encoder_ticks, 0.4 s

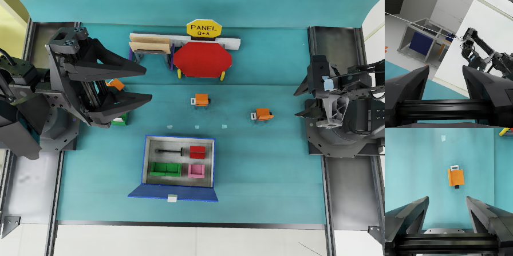R joints -9 -52 49 5 65 -8, 12 -272 221, 0 48 -88, 100 -2 -1, 49. L joints -14 -31 20 62 8 3, -67 76 522, -11 -99 11, -45 -5 -89, 44. Camera -205 1 869, 22 0 -97, 2 -100 0
1947,1453,2606,2101,2786,1954,49,1890,1691,2280,2748,2140,2083,44

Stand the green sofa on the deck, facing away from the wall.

1947,1453,2606,2101,2786,1954,49,1968,1624,2366,2452,2396,2115,44
